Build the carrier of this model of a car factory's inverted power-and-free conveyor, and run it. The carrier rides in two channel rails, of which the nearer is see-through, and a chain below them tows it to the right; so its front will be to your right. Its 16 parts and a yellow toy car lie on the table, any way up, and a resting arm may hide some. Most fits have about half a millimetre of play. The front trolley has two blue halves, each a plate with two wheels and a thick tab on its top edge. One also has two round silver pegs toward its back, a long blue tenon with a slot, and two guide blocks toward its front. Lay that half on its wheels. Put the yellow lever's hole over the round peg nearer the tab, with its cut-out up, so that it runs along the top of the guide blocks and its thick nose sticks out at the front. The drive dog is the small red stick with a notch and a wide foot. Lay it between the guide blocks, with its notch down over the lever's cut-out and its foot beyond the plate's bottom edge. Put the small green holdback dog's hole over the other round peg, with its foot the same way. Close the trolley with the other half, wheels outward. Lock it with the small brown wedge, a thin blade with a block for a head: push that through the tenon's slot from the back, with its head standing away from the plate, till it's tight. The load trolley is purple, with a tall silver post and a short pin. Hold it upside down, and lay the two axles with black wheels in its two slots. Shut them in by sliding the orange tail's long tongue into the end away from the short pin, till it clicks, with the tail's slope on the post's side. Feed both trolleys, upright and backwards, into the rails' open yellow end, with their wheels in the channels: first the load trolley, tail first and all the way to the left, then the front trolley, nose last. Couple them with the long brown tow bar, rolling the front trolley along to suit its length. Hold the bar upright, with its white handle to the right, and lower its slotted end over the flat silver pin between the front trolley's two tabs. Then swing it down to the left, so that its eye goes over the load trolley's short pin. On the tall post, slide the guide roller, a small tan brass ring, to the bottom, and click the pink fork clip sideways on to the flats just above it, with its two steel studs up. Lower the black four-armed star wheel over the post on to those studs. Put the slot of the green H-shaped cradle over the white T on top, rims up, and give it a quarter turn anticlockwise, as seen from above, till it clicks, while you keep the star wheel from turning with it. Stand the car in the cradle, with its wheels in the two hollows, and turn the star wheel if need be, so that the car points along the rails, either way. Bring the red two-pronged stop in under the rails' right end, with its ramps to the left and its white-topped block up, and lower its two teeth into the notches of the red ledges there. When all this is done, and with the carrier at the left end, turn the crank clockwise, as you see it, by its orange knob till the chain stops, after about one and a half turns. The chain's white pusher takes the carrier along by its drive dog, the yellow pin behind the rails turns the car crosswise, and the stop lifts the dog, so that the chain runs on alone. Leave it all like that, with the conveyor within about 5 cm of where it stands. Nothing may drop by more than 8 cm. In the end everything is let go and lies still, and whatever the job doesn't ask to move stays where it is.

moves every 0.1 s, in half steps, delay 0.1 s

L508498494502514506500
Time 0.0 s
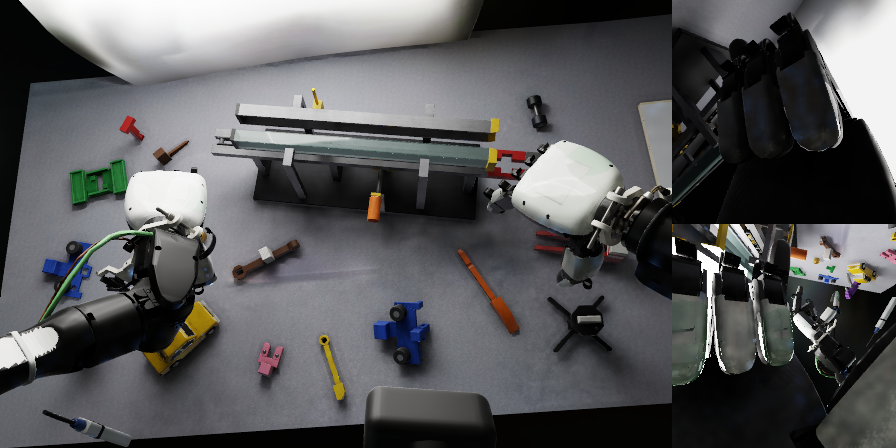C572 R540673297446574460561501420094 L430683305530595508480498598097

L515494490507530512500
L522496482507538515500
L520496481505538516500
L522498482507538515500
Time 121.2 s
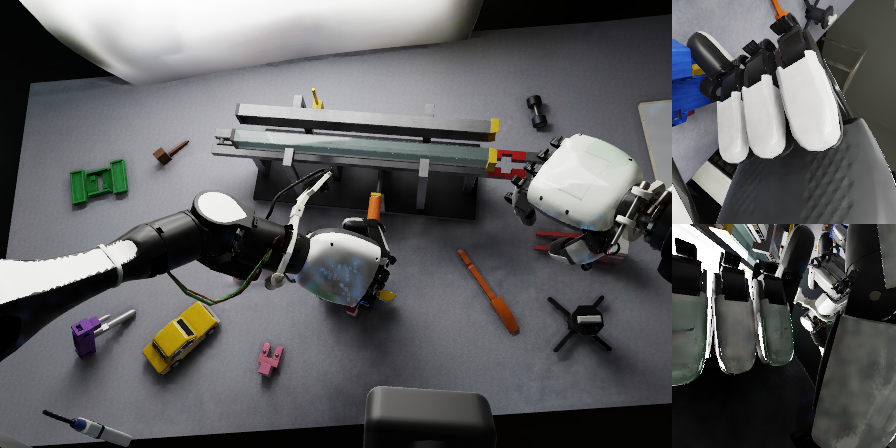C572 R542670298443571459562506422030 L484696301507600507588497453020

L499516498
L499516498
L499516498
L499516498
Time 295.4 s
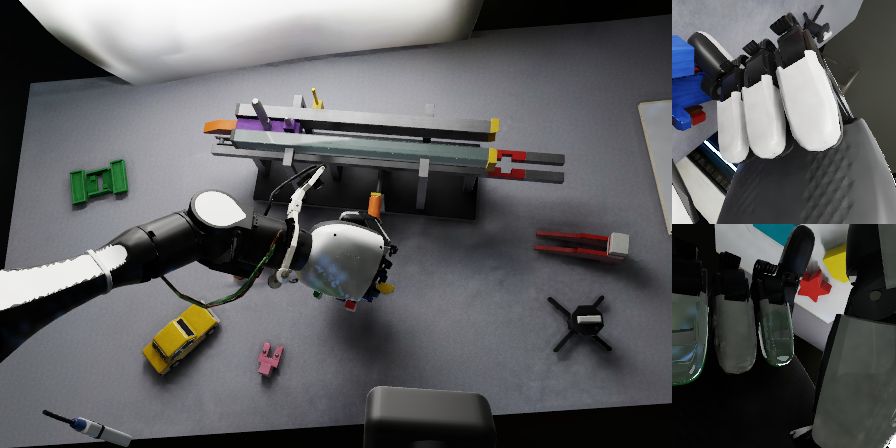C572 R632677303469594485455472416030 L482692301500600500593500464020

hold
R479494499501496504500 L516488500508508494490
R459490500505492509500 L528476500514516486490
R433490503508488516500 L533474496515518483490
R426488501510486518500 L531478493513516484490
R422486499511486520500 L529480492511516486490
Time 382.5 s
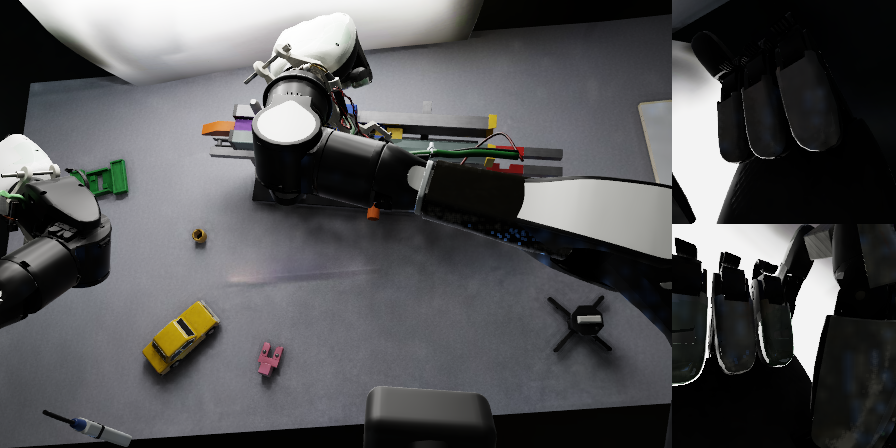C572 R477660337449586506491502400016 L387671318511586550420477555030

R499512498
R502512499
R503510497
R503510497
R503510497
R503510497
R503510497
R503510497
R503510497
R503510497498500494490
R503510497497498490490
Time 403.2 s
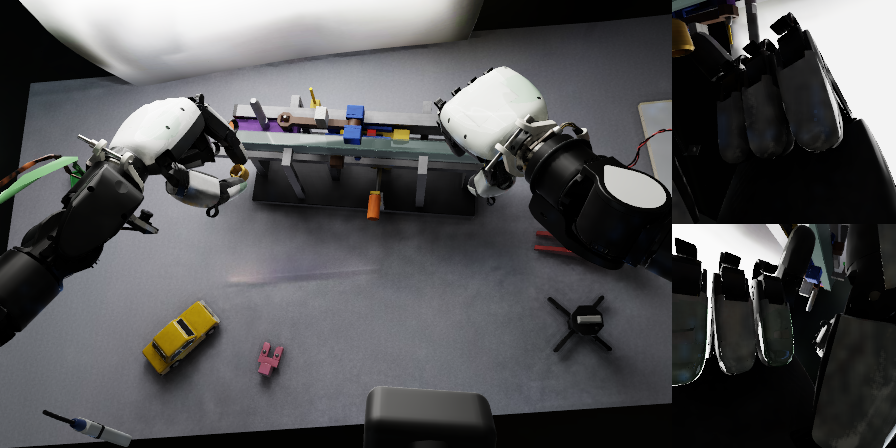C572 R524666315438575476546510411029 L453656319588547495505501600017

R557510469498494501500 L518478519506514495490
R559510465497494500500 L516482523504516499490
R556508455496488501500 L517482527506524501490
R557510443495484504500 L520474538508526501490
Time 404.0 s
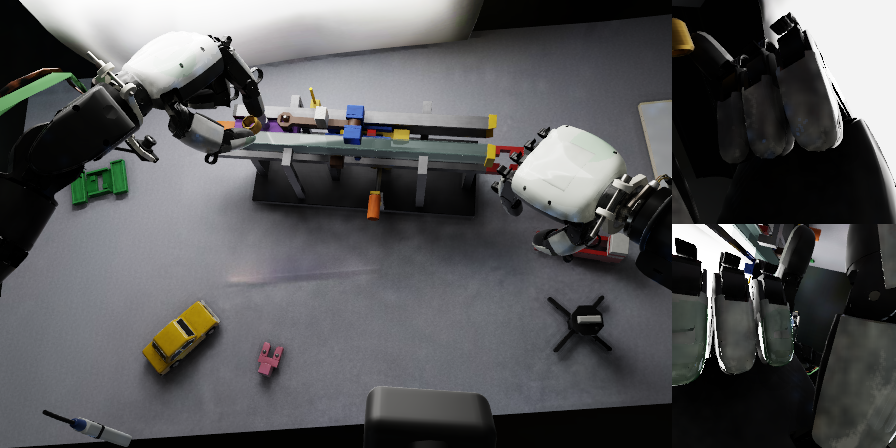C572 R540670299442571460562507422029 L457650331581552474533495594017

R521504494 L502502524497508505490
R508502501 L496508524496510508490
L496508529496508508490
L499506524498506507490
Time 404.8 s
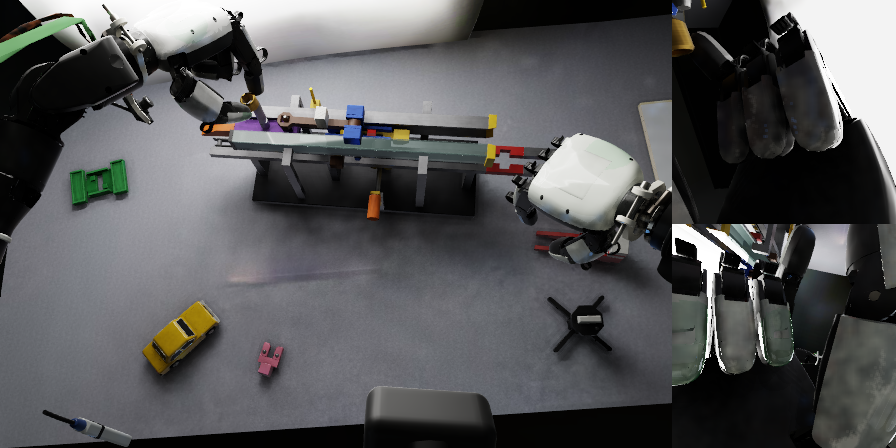C572 R542670298443572460562506422029 L455652338574558466541501591017

L500504516498504504490
L502502512
L502500506
hold
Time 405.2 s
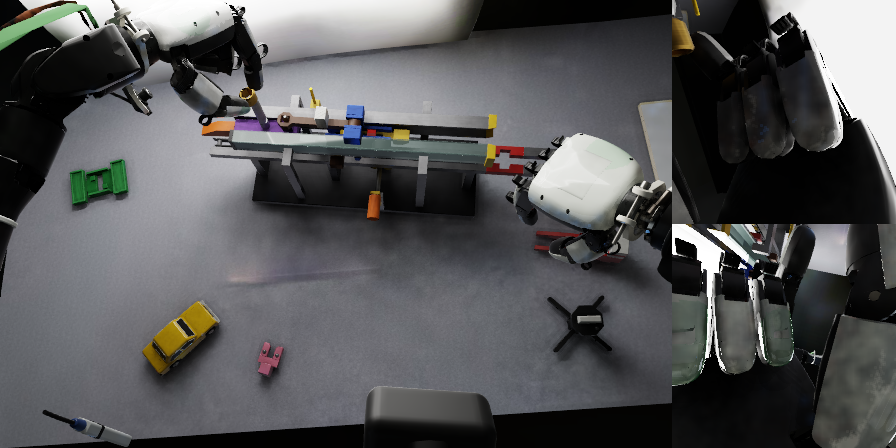C572 R542670298443572460562506422029 L455652340573559464542503591017

hold
hold
hold
hold
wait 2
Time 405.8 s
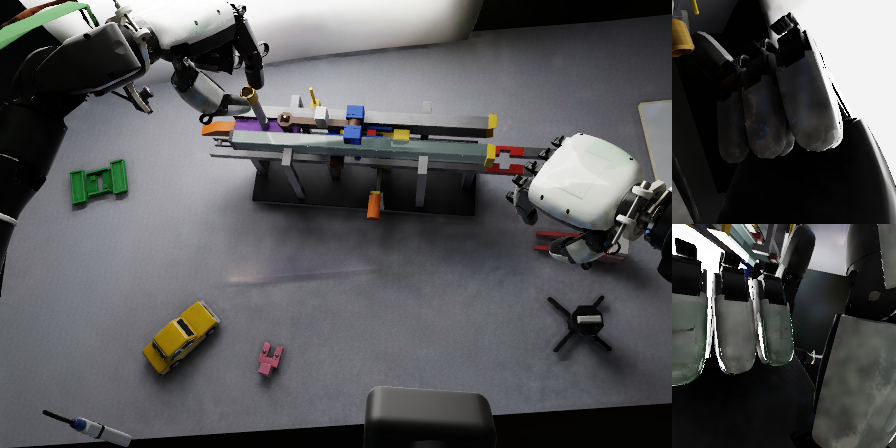C572 R542670298443572460562506422029 L455652340573559464542503591017

hold
L500506500503498500490
L500510500506494501490
L500516497
L497516497
L497514500
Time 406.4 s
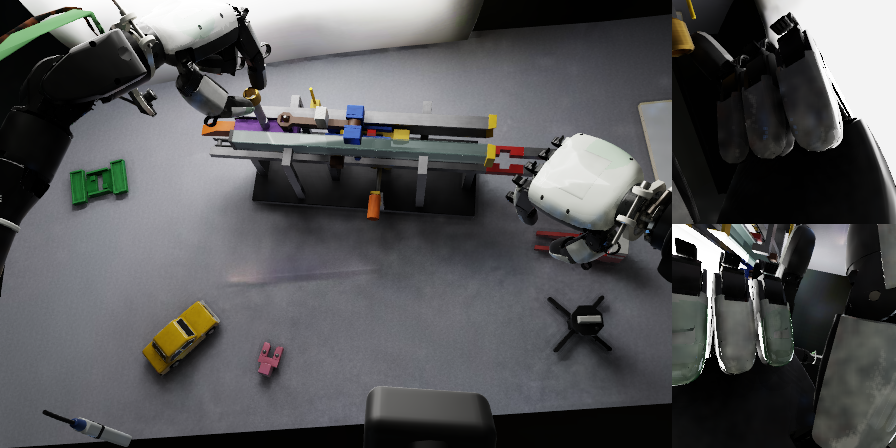C572 R542670298443572460562506422029 L456654340573560467541500591017

L497514500
L497516500
L499514498
L497514500
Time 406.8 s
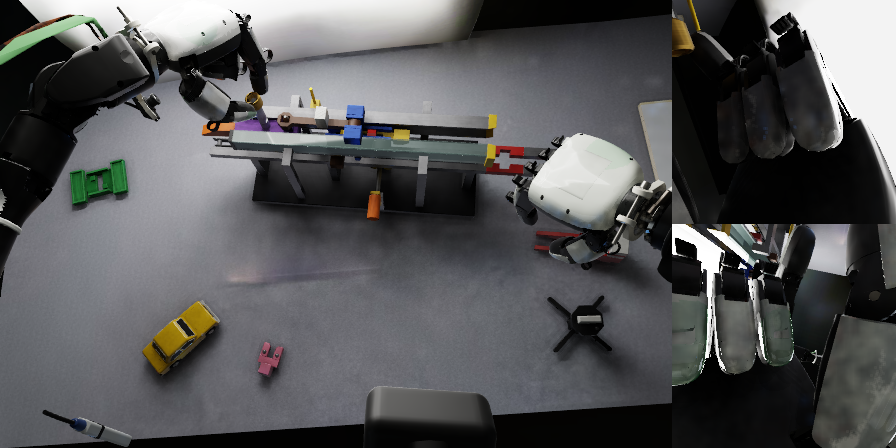C572 R542670298443572460562506422029 L455657340573560467541500591017

L498516501
L500516500
L499516498
L499518498
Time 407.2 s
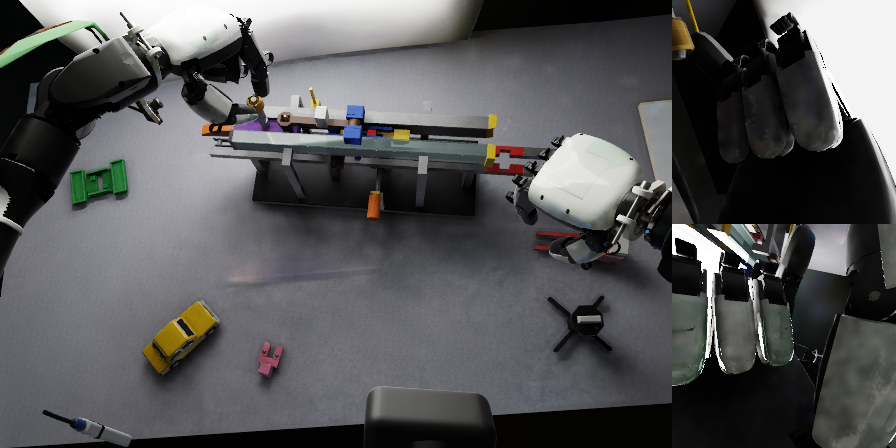C572 R542670298443572460562506422029 L456658341575558468540499592017

L497518497
L495524497499502506490
L495528497499502508490
L495528497498502507490
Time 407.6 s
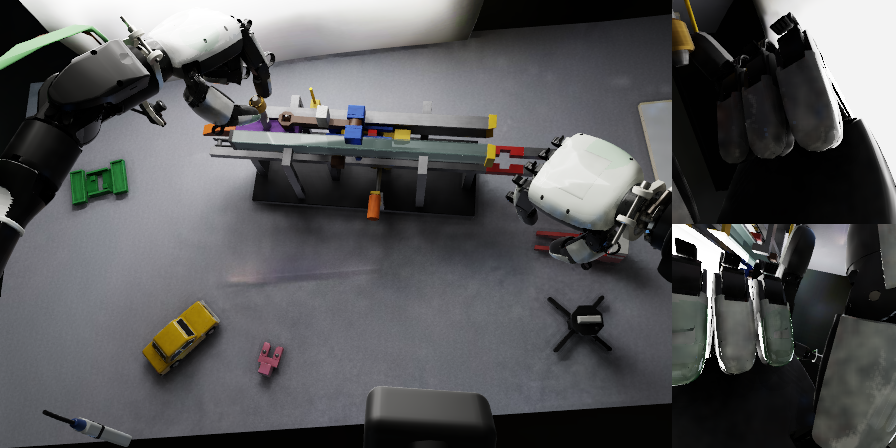C572 R542670298443572460562506422029 L455661340573560468540500591017

L499516498
L499516498
L497516500
L498516501
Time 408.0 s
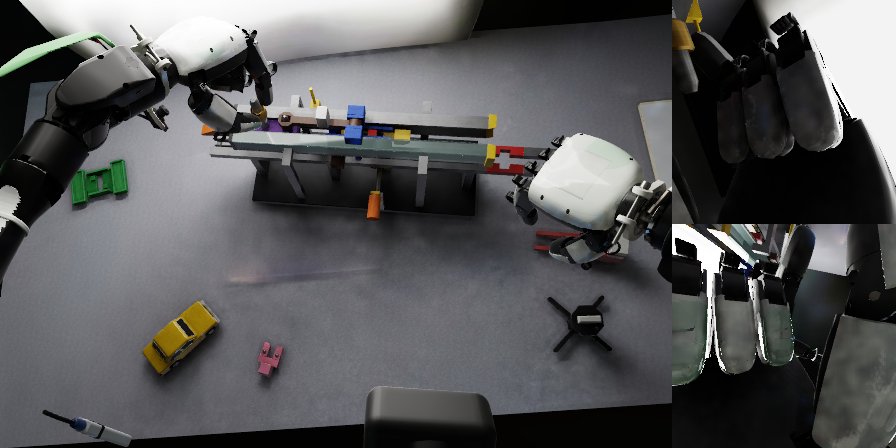C572 R542670298443572460562506422029 L455664340573560467541500591017

L497518500
L497514500
L499514498
L498516501
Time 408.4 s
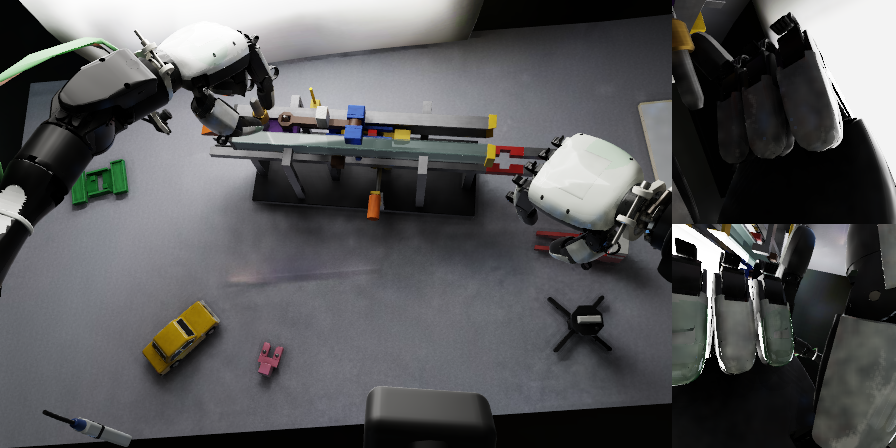C572 R542670298443572460562506422029 L455667340573560467541500591017

L497516500
L497510500
L499504498
hold
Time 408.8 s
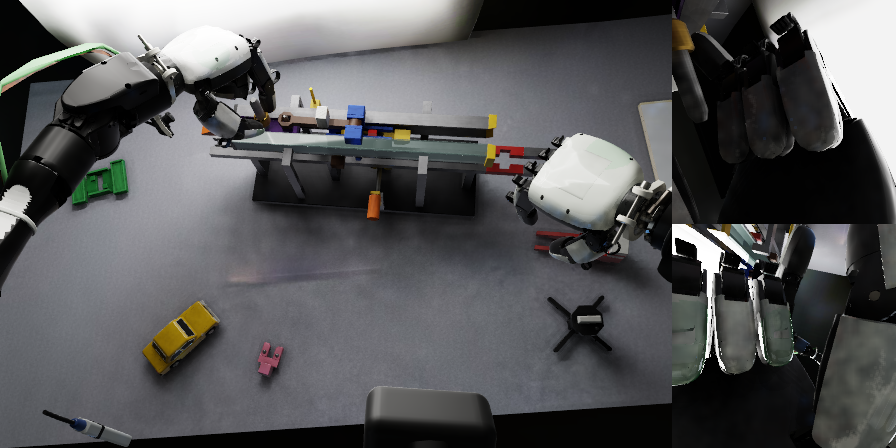C572 R542670298443572460562506422029 L455668340573560467541501591017

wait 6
L498502501500500500514
L498502501500500500513
L500500500500500500510
L500500500500500500505
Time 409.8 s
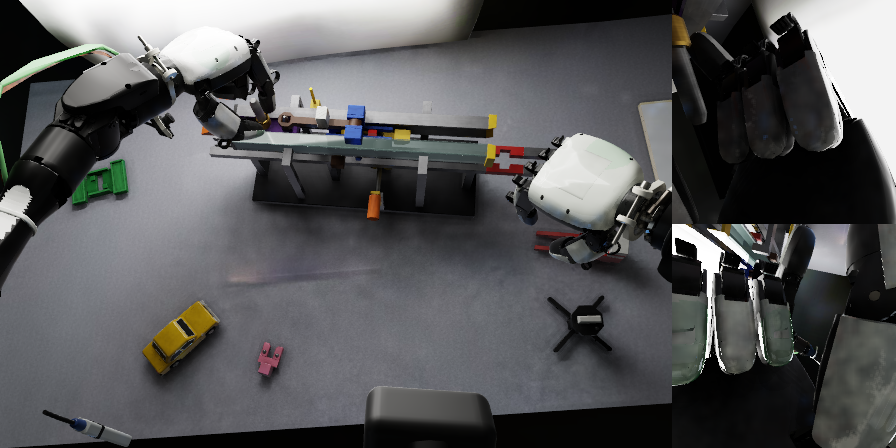C572 R542670298443572460562506422029 L455669341573560467540501592020

L502500499500500500505
hold
hold
L502492499
L500486497
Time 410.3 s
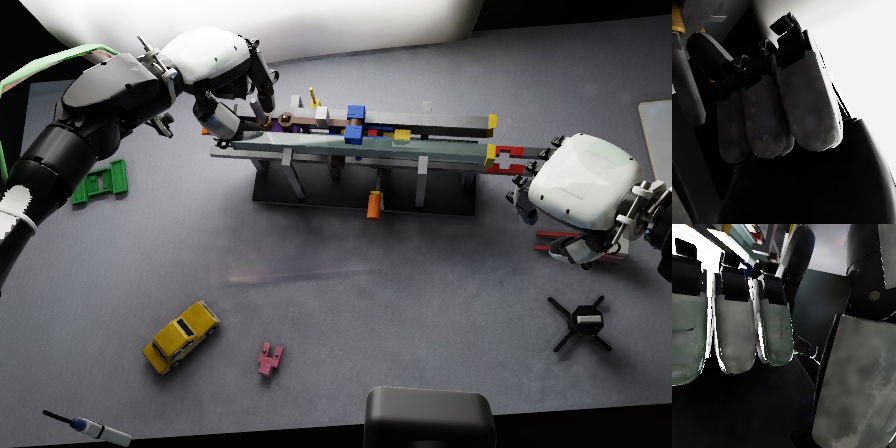C572 R542670298443572460562506422029 L455669340573560467540502592021

L502488499502502499489
L499494498502502499489
L499498498500500500492
hold
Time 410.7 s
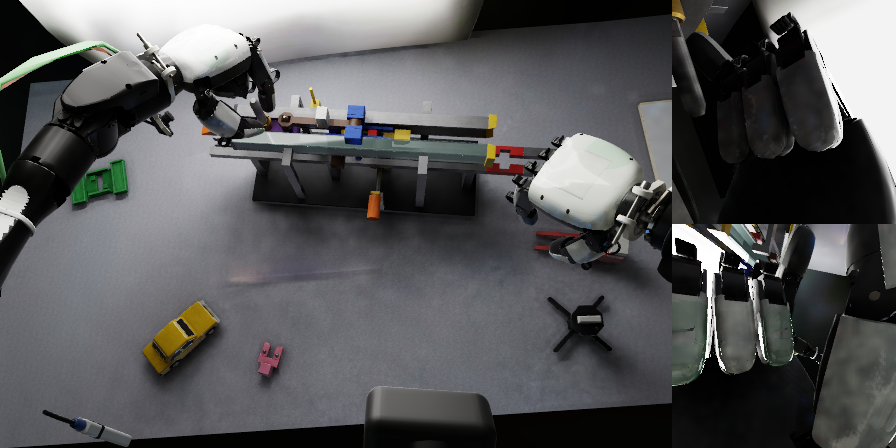C572 R542670298443572460562506422029 L456667340573560467541501591014

hold
hold
hold
L500504503
L500510503
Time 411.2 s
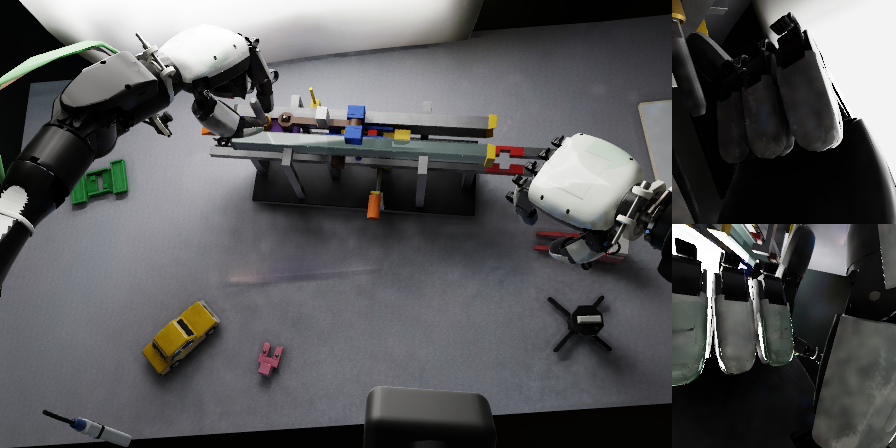C572 R542670298443572460562506422029 L455667340573560467541500591014

L501514502
L500514500
L502514499
L502514499
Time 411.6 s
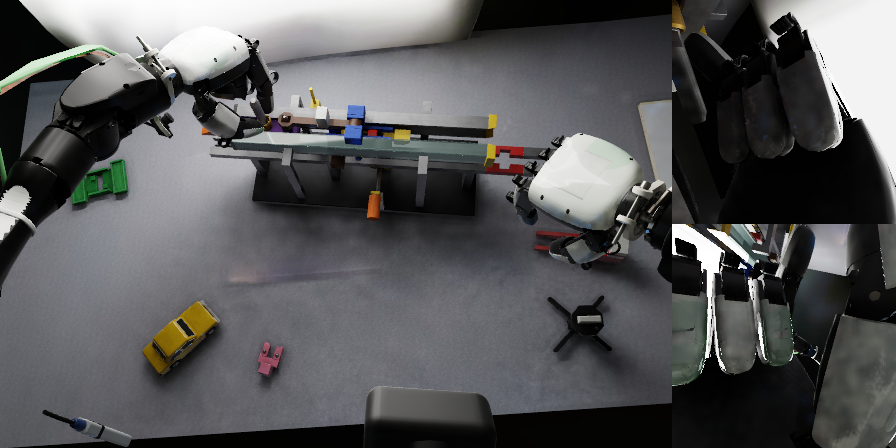C572 R542670298443572460562506422029 L455669340573560468541500591014

L503510500
L503506500
L502504499
L502504499
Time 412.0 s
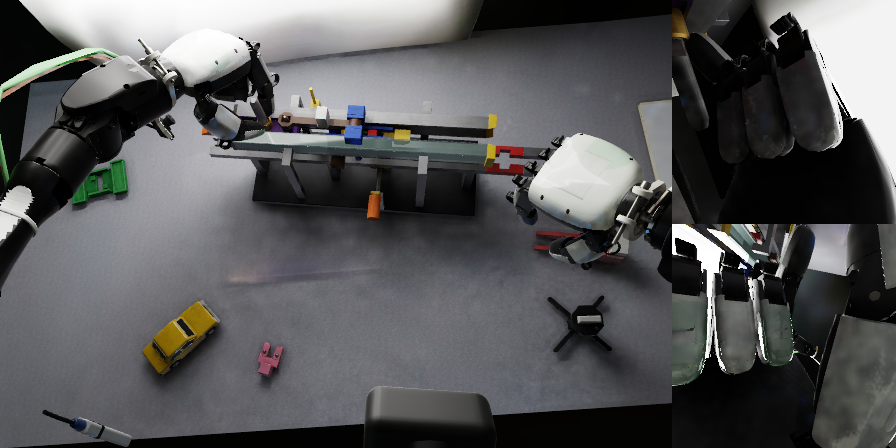C572 R542670298443572460562506422029 L455670340573560467540500591014

L503504500
L500504500
L503504500
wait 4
L498502501501500502512
L500502500501500502512
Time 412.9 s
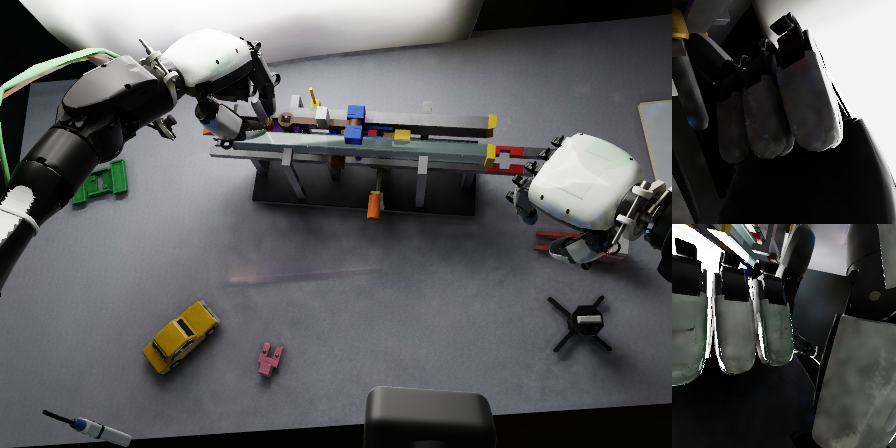C572 R542670298443572460562506422029 L456670340574559467540500591014

L500502500498500501508
L499500498498500501506
L499500498501502502505
L499500498500502500505
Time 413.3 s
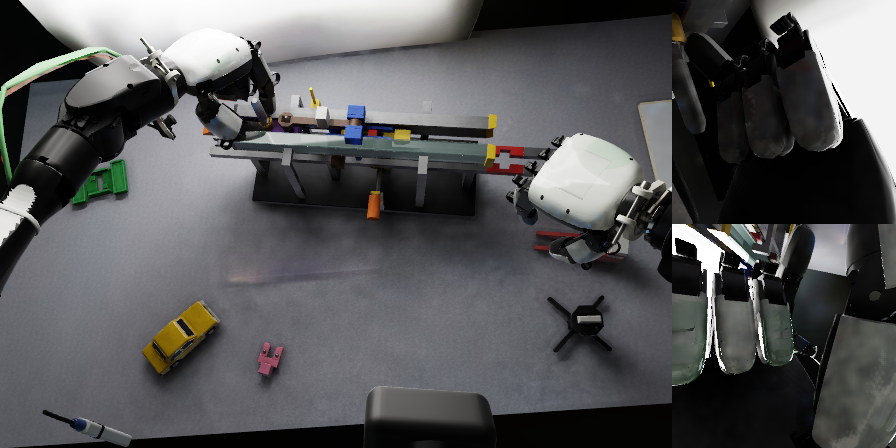C572 R542670298443572460562506422029 L455670341573560468540501592018

L499500498499500498505
L488490502
L479480506
L457464517
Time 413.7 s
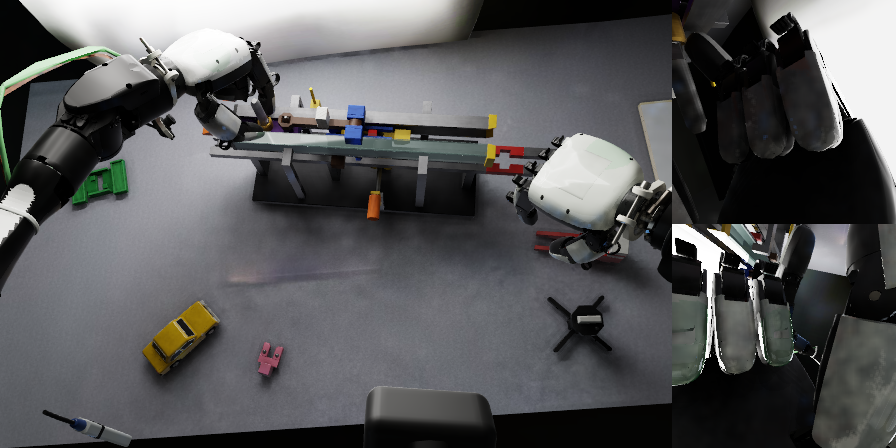C572 R542670298443572460562506422029 L454669341572560465542502591018

L442450527
L453462525503496497500
L474480516503494497500
L494492502
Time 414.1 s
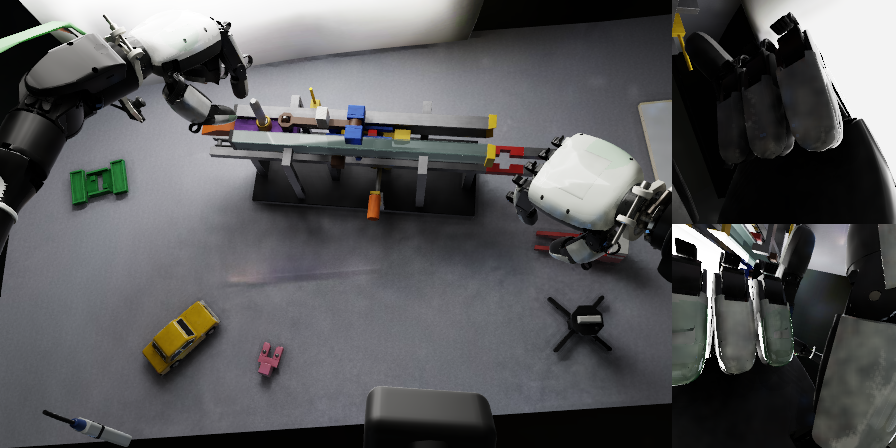C572 R542670298443572460562506422029 L446664344572561468540501592018

L503494500
L503492500
L501494502
L501494502
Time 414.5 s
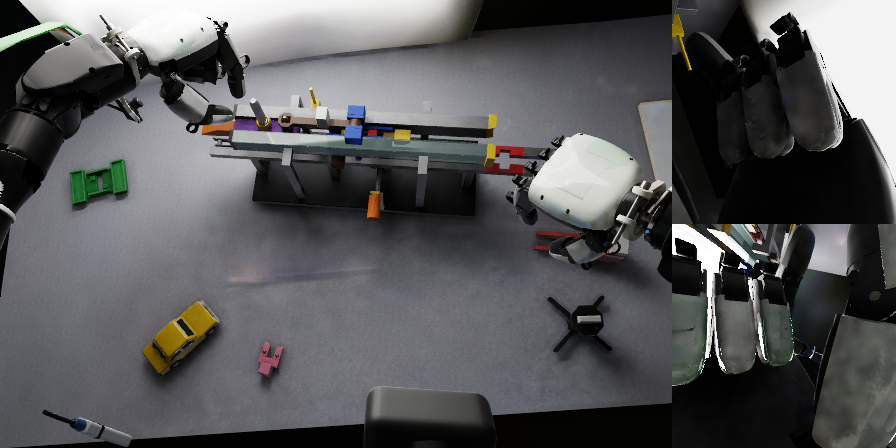C572 R542670298443572460562506422029 L447664344573560467540501592018

L500496500
hold
hold
hold
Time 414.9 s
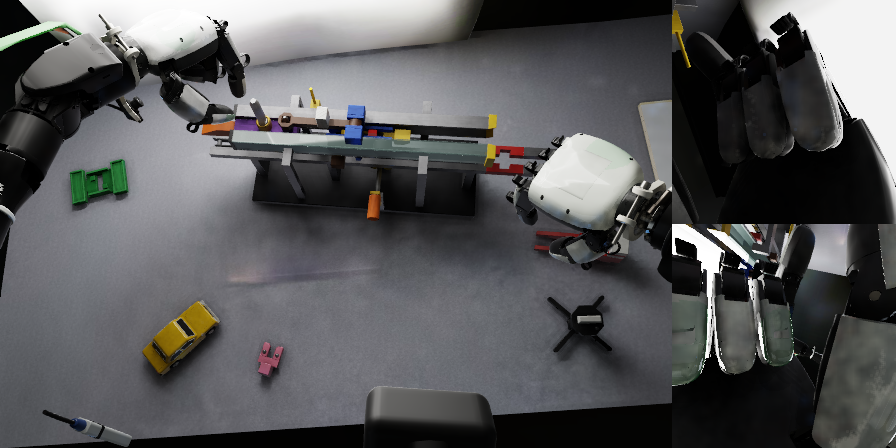C572 R542670298443572460562506422029 L447663344573560468540501592019

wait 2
L507488499513502510500
L512474498527502517500
L519460492535502518500
L520458489537502517500
L519458485537502517500
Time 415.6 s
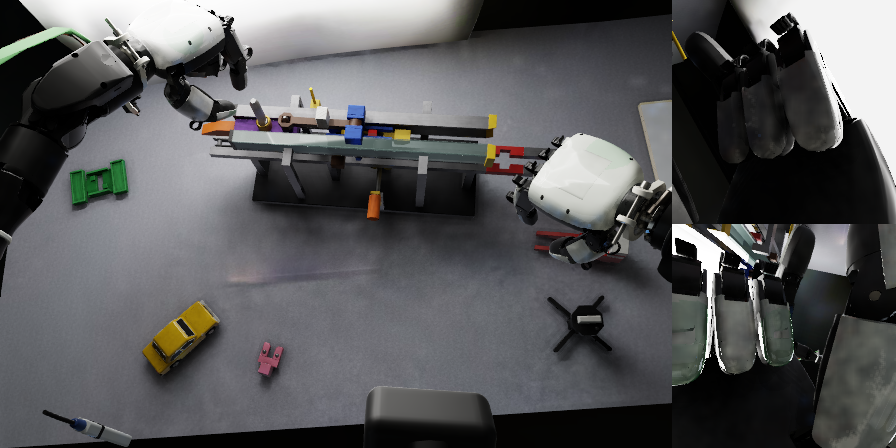C572 R542670298443572460562506422029 L449657344565574481541487590019

L519460482537502517500
L518460478538502518500
L518462475535502518500
L519464472536502519500
